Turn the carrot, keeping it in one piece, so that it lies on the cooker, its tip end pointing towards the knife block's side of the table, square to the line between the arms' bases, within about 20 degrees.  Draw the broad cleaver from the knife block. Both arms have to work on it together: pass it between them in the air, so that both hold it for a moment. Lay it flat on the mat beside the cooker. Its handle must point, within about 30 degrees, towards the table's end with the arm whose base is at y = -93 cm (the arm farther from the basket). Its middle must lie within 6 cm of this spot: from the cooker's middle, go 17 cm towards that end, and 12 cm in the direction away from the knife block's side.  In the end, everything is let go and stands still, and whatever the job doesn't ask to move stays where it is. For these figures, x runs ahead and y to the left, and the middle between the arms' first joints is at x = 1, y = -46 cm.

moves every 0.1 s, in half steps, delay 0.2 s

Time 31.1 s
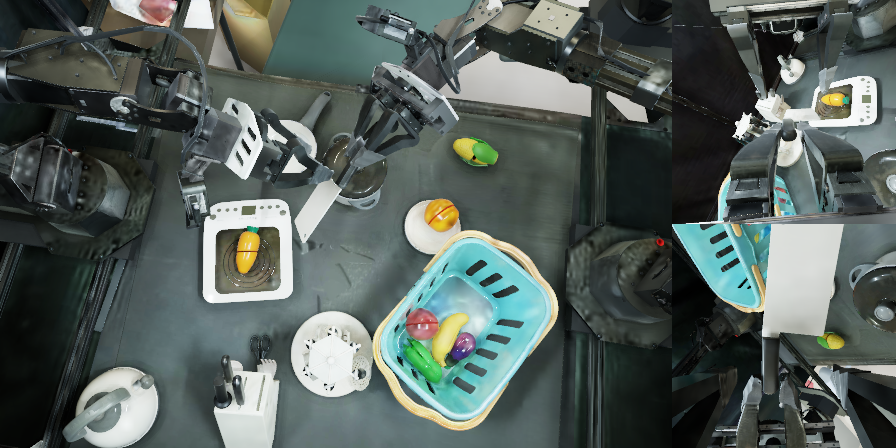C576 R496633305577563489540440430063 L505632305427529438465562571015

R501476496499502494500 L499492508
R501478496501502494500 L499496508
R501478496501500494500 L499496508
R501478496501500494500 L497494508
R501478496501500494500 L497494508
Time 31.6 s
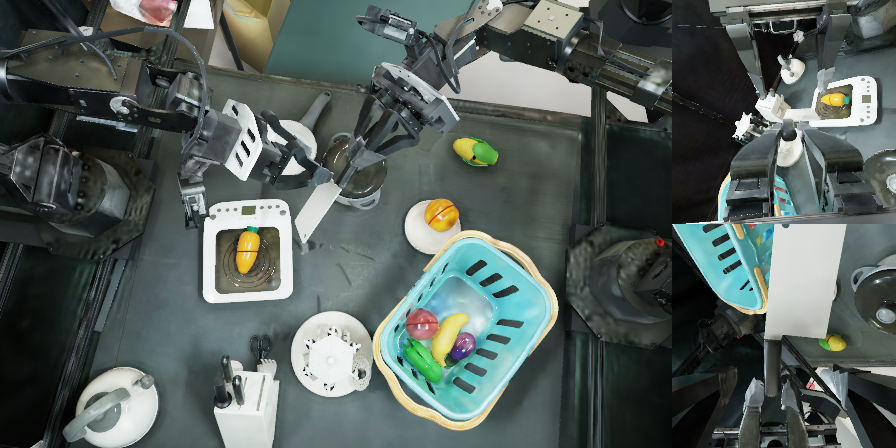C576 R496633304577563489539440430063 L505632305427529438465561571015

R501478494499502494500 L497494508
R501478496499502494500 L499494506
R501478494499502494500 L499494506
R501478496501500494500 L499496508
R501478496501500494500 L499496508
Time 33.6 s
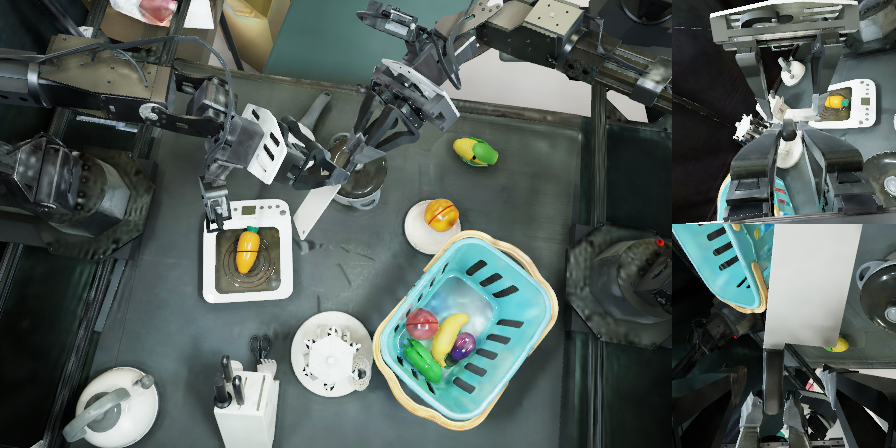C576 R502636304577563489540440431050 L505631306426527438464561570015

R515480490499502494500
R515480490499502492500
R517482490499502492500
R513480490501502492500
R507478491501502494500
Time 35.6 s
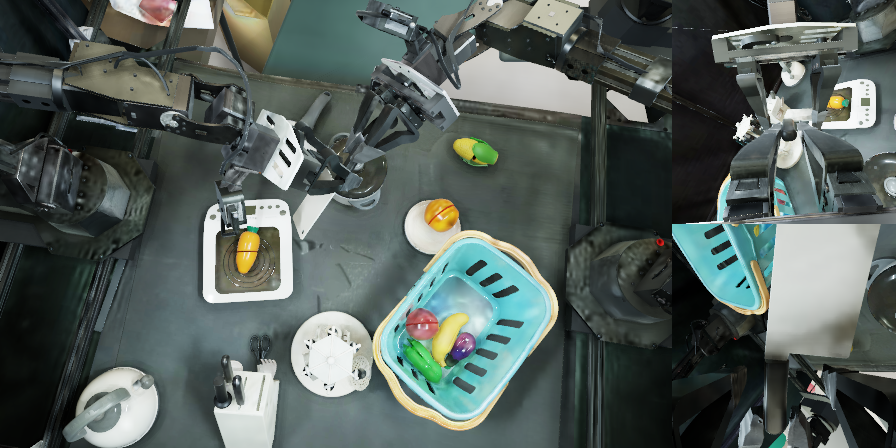C576 R506638304577563489540440431050 L504631306426527438464561570015

R501476494499502494500
R501474494499500494500
R501474494501500494500
R501474492501502494500
R501474492501502494500
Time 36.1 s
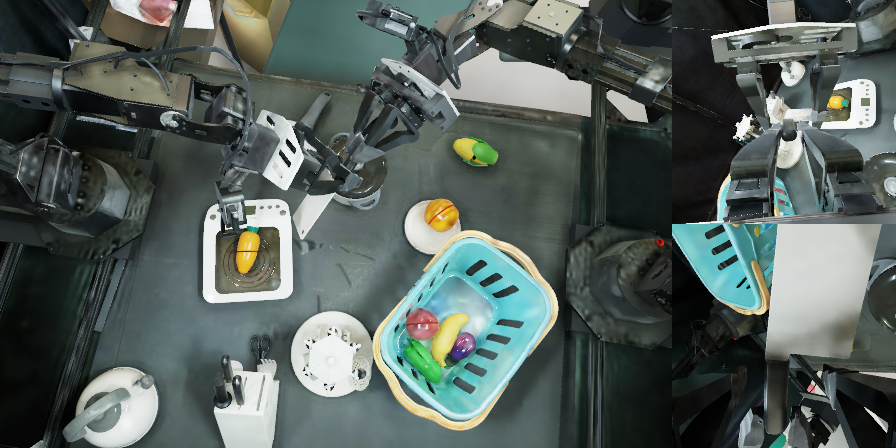C576 R506638304577563489540440431050 L504631306426527438464561570015

R501474492499502494500
R501474492499502492500
R501466490499502492500
R503456490501502494500
R501456490501502494500
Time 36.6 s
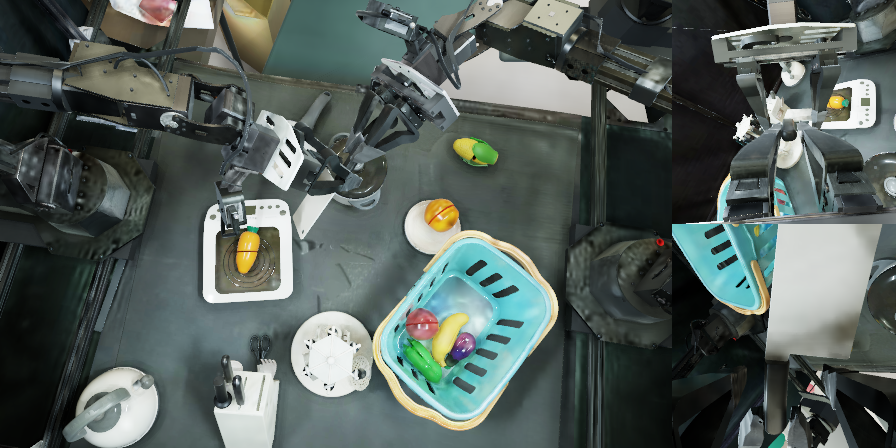C576 R506638304577563489540440431050 L504631306426527438464561570015

R501460490501502492500
R501466492501502492500
R501466492501502492500
R501466492499502492500
R501466492499502492500
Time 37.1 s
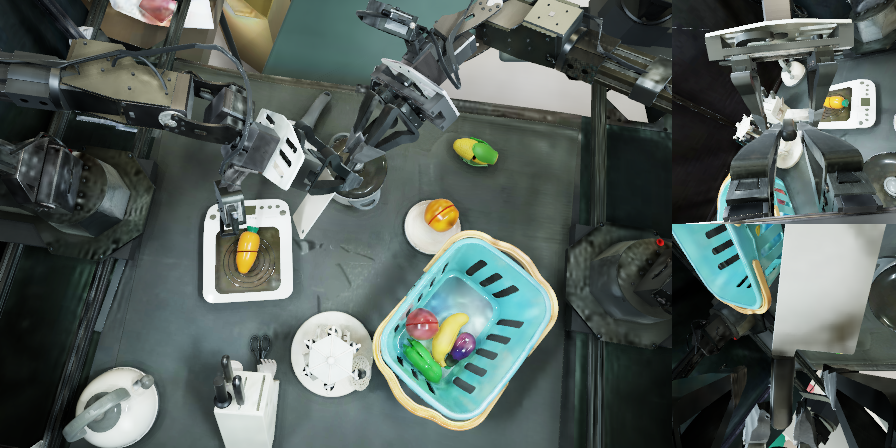C576 R506637303576564490540441430050 L504631306426527438464561570015

R501468492501502492500
R499468494501502492500
R501466494501502490500
R501466494499502492500
R501466494501502492500
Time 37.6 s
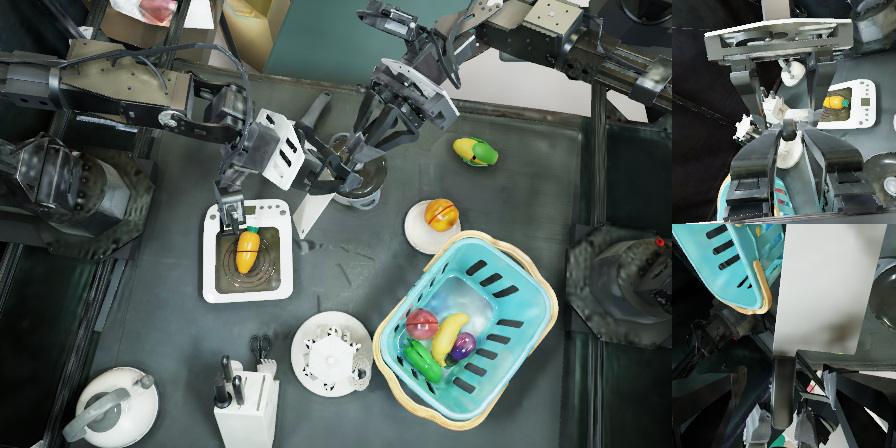C576 R506637303576564489540440431050 L504631306426527438464561570015

R499468494501502492500
R501468494501502492500
R501468494501500492460
R501468494501500492460
R501468492501502492463
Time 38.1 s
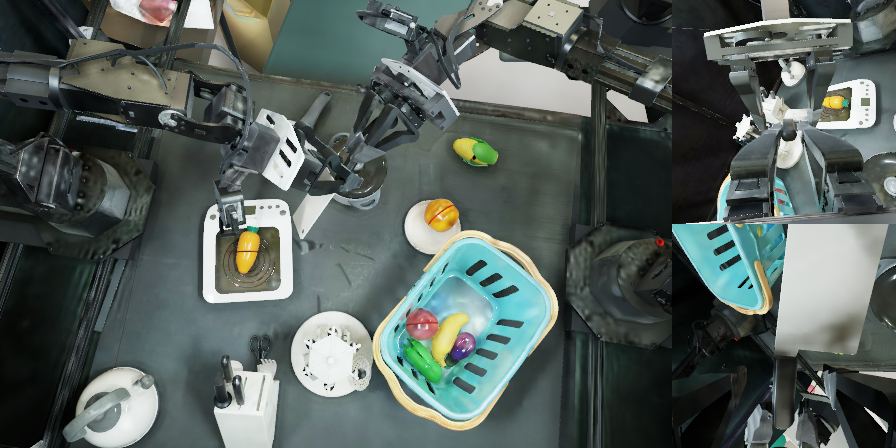C576 R506637303576564489540441430037 L504631306426527438464561570015

R501468494499502492482
R501468494499502492486
R499468492499502492486
R501466492499502490486
R501468492499502492490
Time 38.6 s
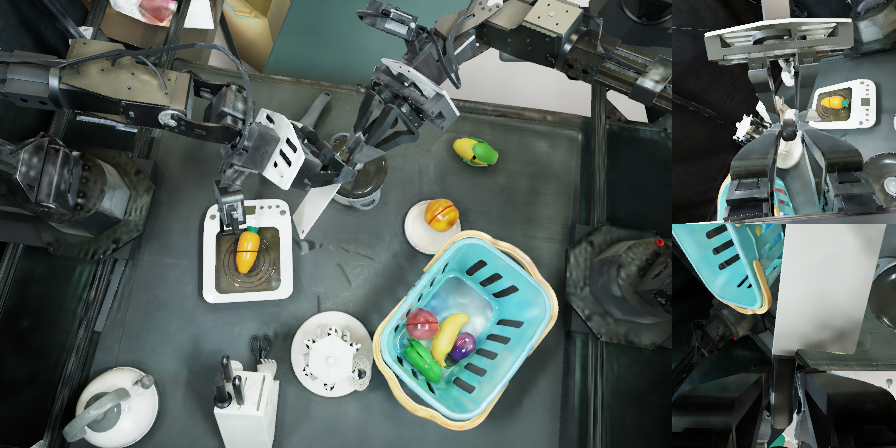C576 R506637303576564489540441430015 L505631306426527438464561570015

R501468494499502492490
R499470492501502492490
R501468494501500492490
R501468494501500492490
R501468494499502492490
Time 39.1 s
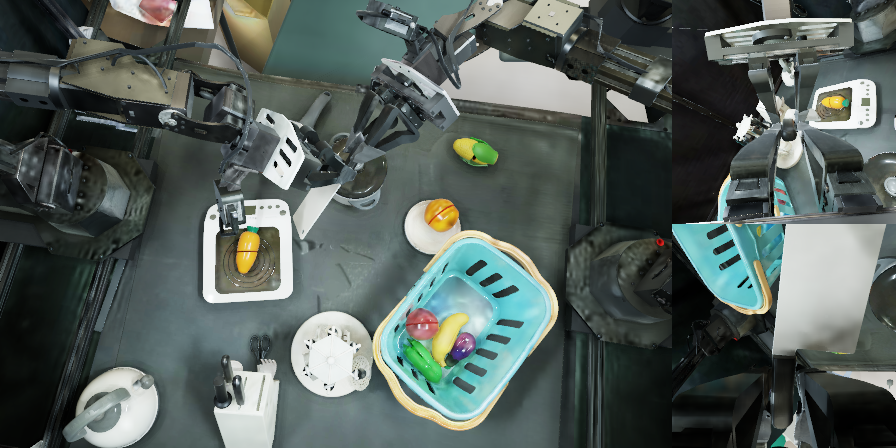C576 R506637303576564489540441430015 L505631306426527438464561570015

R501468494499502492490
R501468494499502492490
R501468494499500492490
R501468492499500492490
R501468494501500492490
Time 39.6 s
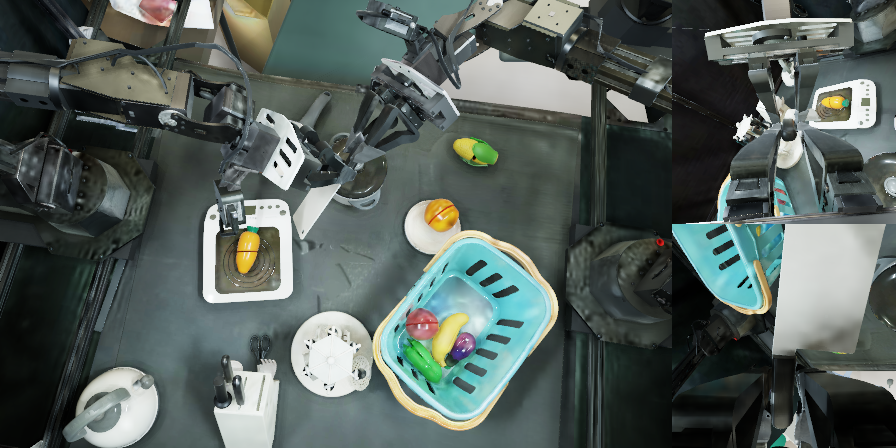C576 R506637303576564489540441430015 L505631306426527438464561570015

R501468494499500492490
R501468494499502492490
R501468494499502492490
R499468492499502492490 L500502500500500500531
R501468492499500490490 L500500500500500500531
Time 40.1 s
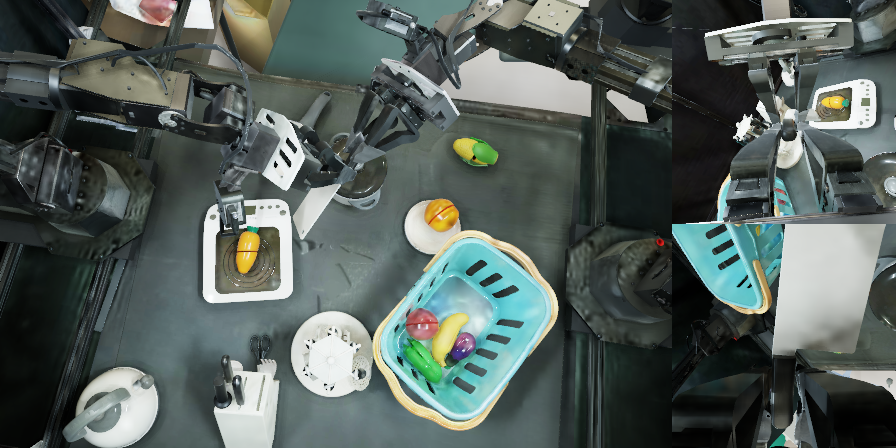C576 R506637303576564489540441430015 L505631306426527438464561570015

R501468494499500492490 L500500500500500500524
R499468492501502492490 L500502498500500500505
R499470492501502492490 L500500498
R499468494501502492490
R499468494499502492490
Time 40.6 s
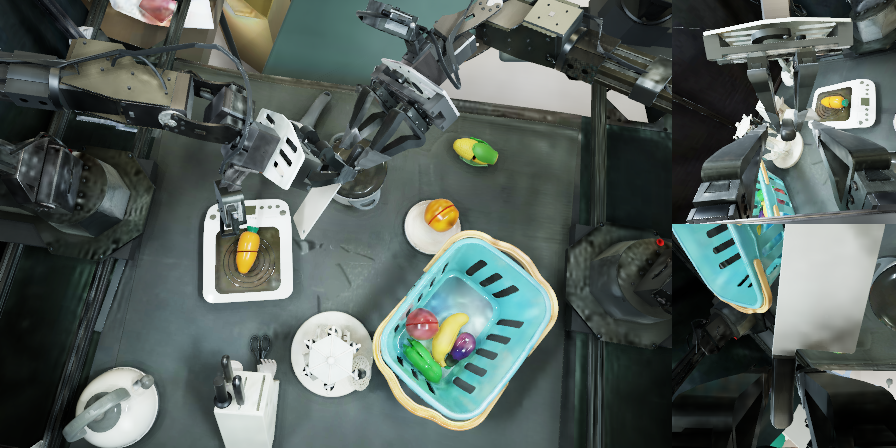C576 R506636303576564490540440430015 L504631306426527438464561570044

R499470492499502492490 L505498503
R499468494501502492490 L509496505
R499468494501502492490 L525490521
R499468494501502492490 L539484535
R488474500497494494490 L553476545
R475480506493486497490 L559470548
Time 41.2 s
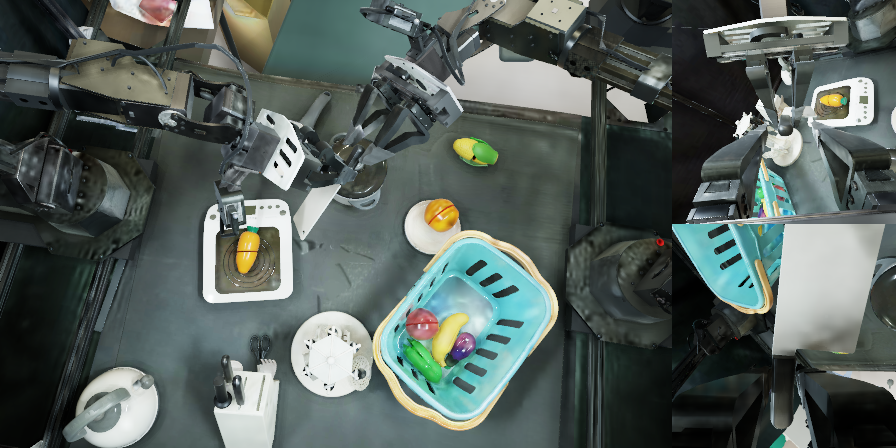C576 R506636303576564489540440431015 L508631309426528438464562570044

R453494511490474501490 L548474540
R439506515486468504490 L537476529
R434512518487466506490 L518480512
R432512522487466506490 L508484501
R433514524487464506490 L502488498
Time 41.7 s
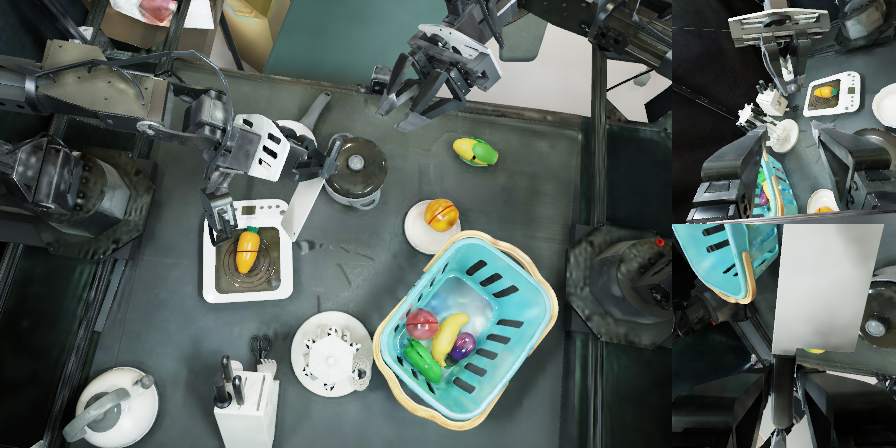C576 R497639307575567499557436448015 L517629317426527439465562570044

R432514522487464508490 L502486498
R432518520487464508490 L499488496
R432518522487464508490 L499488496
R433518524487464508490 L499488496
R435518524485464508490 L500488498
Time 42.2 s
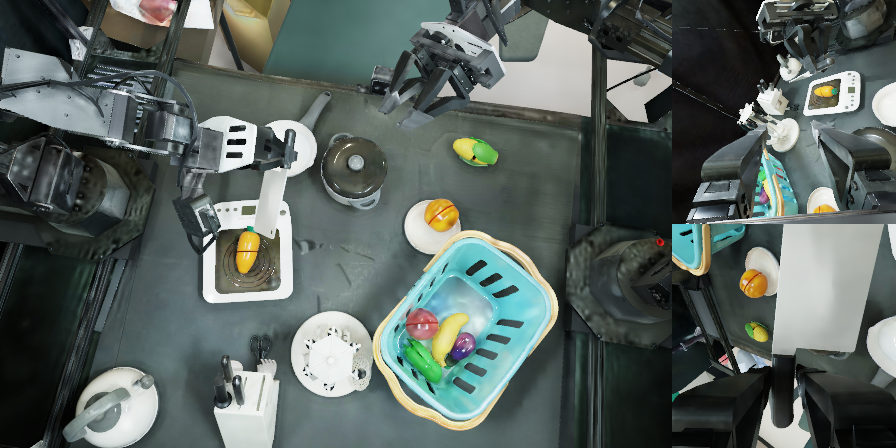C576 R483645313567573512574436478015 L517628317426527438464562570044

R433522524485462508490 L500488498
R433520524485462508490 L500488498
R433522524485464508490 L499488496
R435522526485464508490 L499488496
R435524527485462508490 L499488496
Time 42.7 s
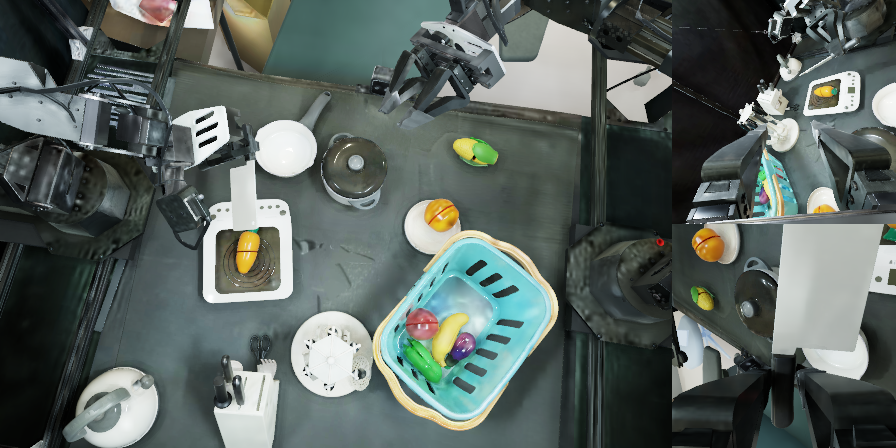C576 R469651318555581520581442509015 L517628317426527439464562570044

R436524529483460510490 L499488496
R433526528483460510490 L499488496
R433526528483458510490 L499488496
R433526528483460510490 L500492498
R433526528483460510490 L500494500
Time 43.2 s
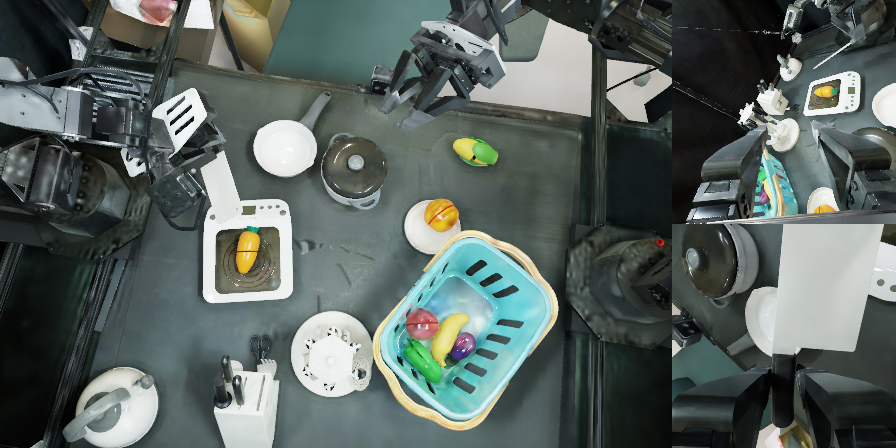C576 R454658324541588524578453541015 L517628317426527439464561570044

R433526528483458510490
R433528526483458510490
R435530526483458510490
R435532526483460510490
R439536523483460510490
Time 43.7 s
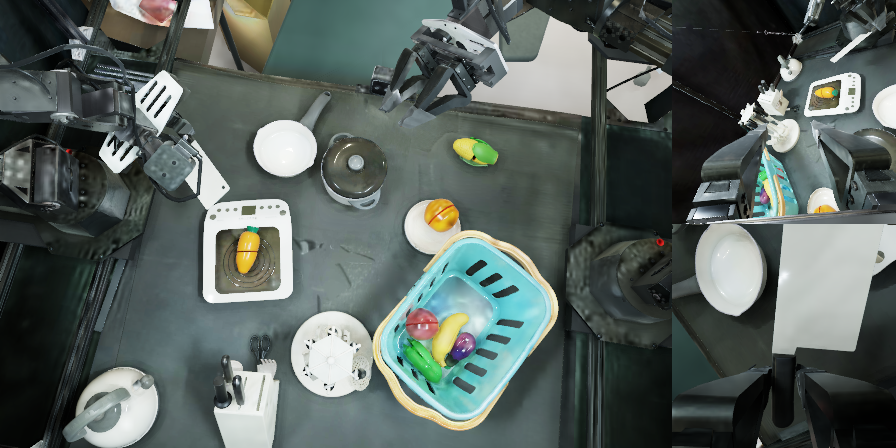C576 R440664329525594522564467569015 L517627317426527439464561571044

R441540523483460510490
R446548520483460510490
R450554517483460510490
R461562512484462512490
R471568506484462512490
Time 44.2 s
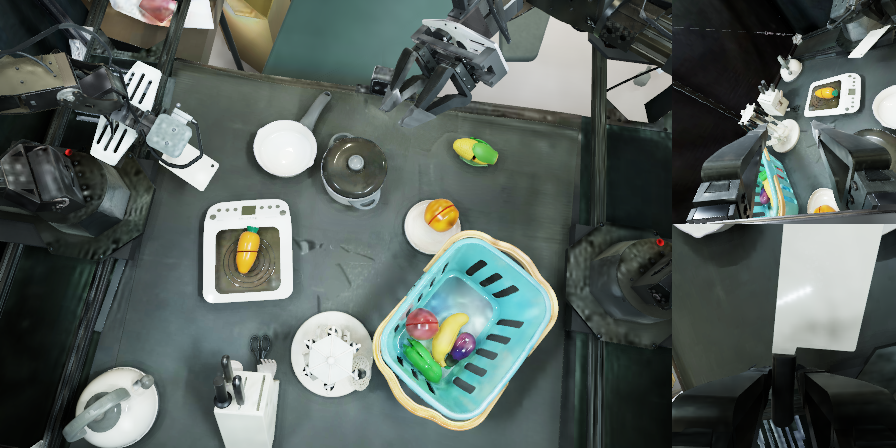C576 R428674334512598514540482590015 L517627317426527439464561571044

R478574501482462513490
R484568500483464510490
R490548501489474508490
R492540501495486505490
R494538499498494502490
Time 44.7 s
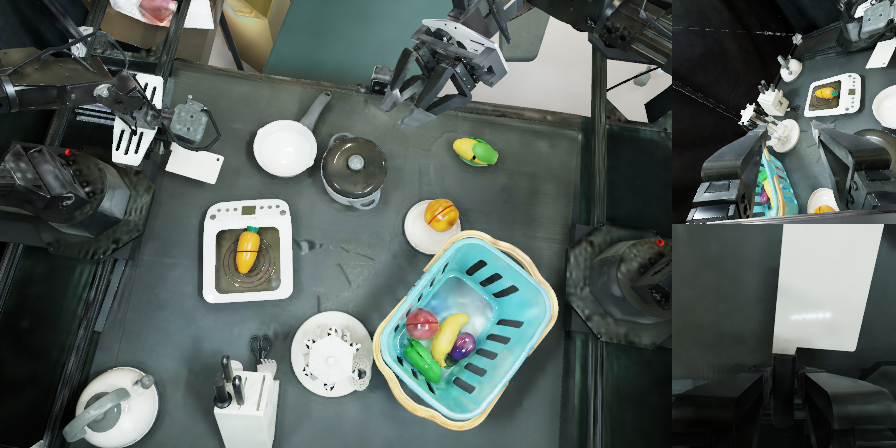C576 R423688335500600502514498599015 L517627317426527439464561571044

R494534501
R496530501500496500490
R496520501
R496516499
R494516499
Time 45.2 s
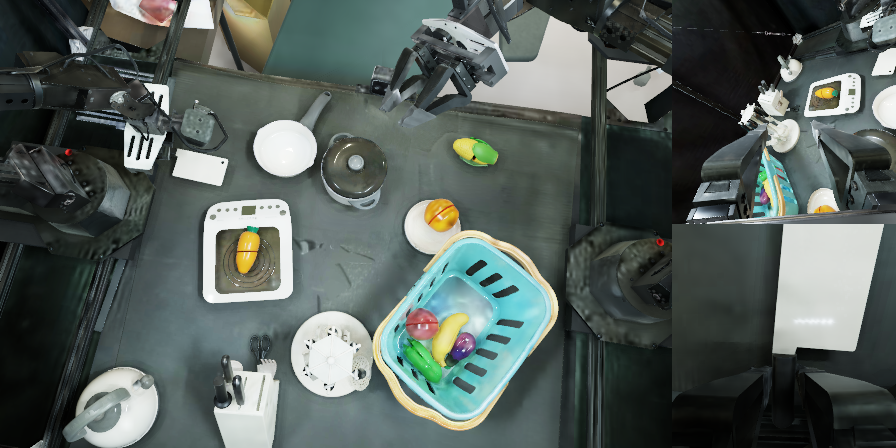C576 R423695335500600501510499600015 L517627317426527439464561571044

R494518501
R496518501
R496516501
R496510499
R496506499
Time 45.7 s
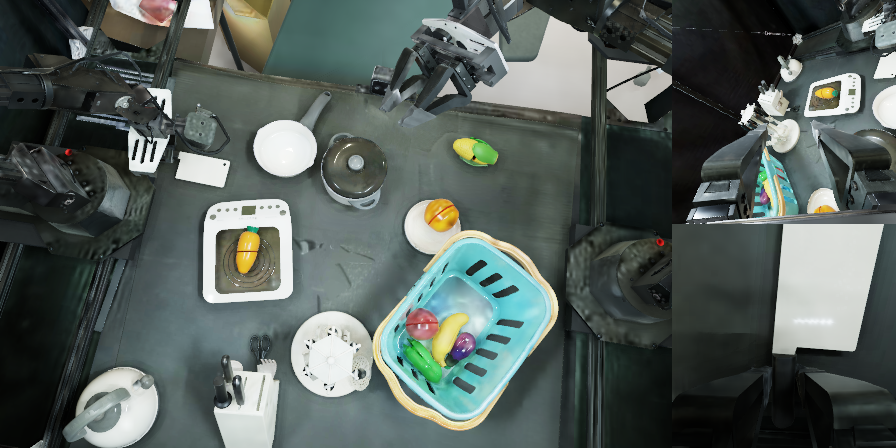C576 R423699335500600501509500600015 L517627317426527439464561571044

hold
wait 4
R498502500502502500524
R498502500502502500524
R498502498502502500519
R495502495
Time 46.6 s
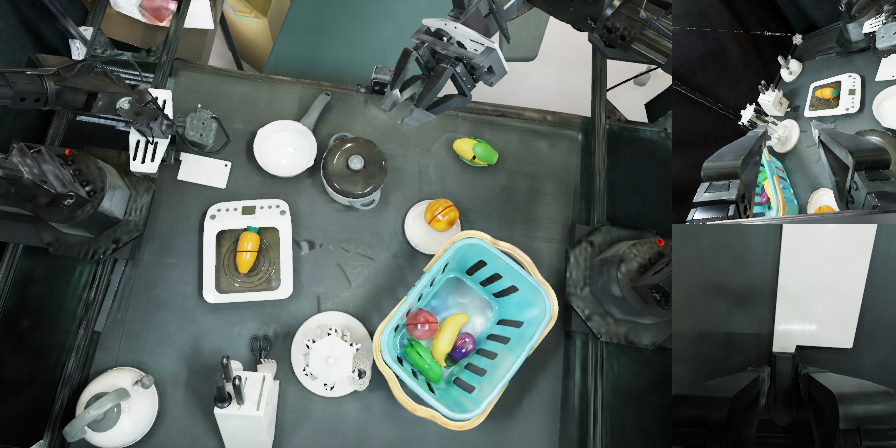C576 R423699336500600502509498600034 L517627317426527439464561571044

R495502495
R493502495
R495502495
R495502495
R495502493
R495482495
R495460495
R496428499
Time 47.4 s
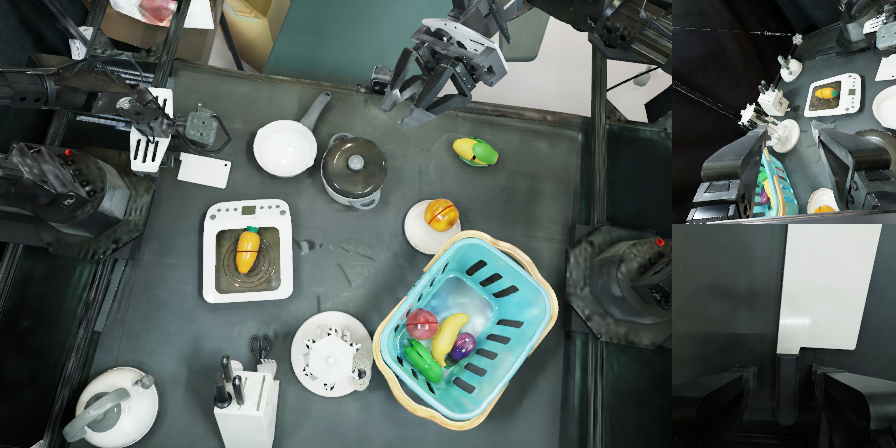C576 R423698336500600501509499600037 L517627317426527439464561571044

R505402509
R508390525
R509390537
R509392547
R509392551
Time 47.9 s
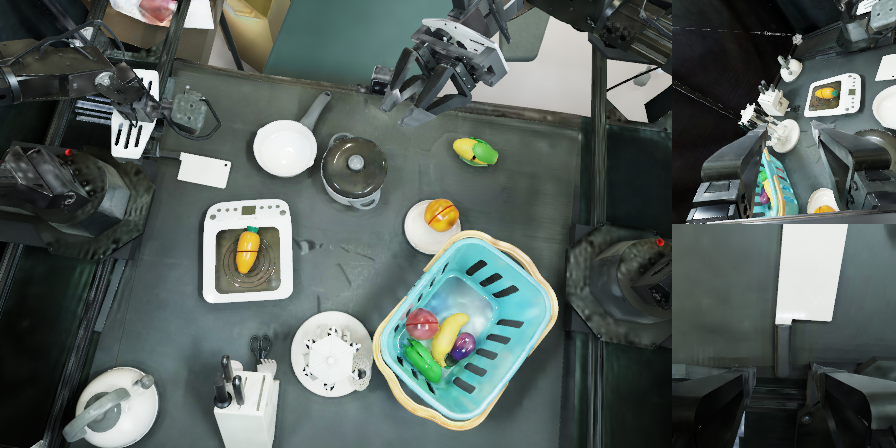C576 R422680337498600500509500600037 L517627317426527439464561571044

R507426537
R505460520
R503482510
R503488508
R503488508
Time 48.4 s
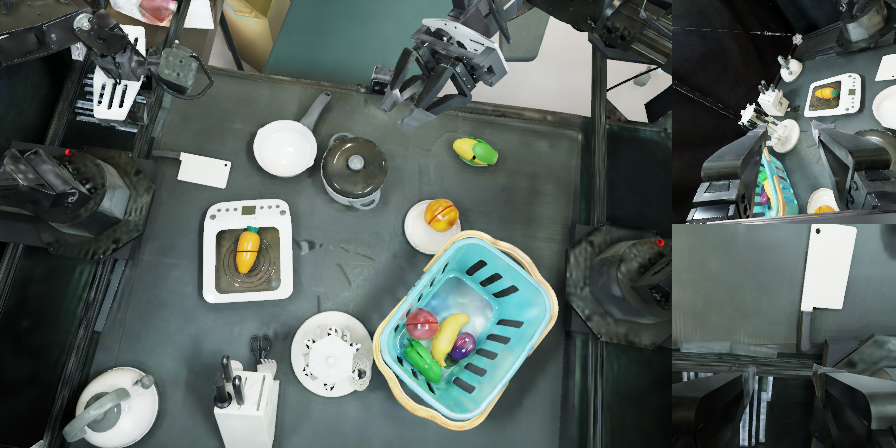C576 R423668343498600500509501600037 L517627317426527439464561571044

R503490508
R503490508
R503490508
R503490508
R503490506
R503490508
R503490508
R503490508
R503490508
R503490506
R503490508
R503490508
R503490508
R503490508
R503490508
R503492506
R501494504
R500496502
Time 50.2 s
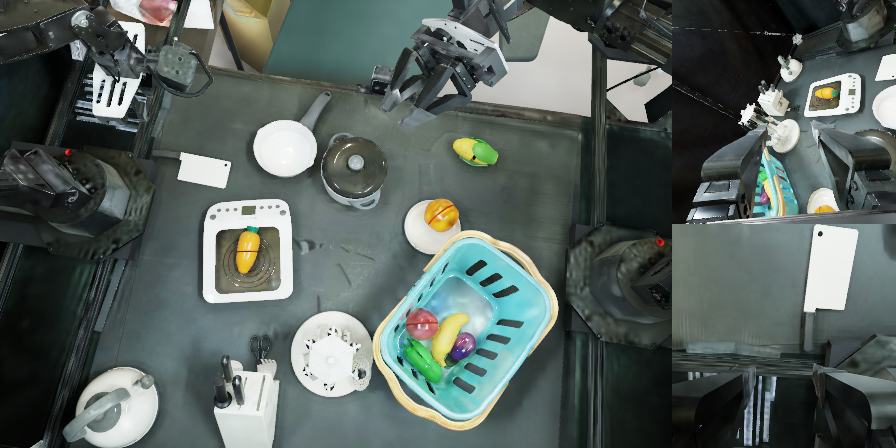C576 R423667343499600501509499600037 L517627317426527439464561571044

done
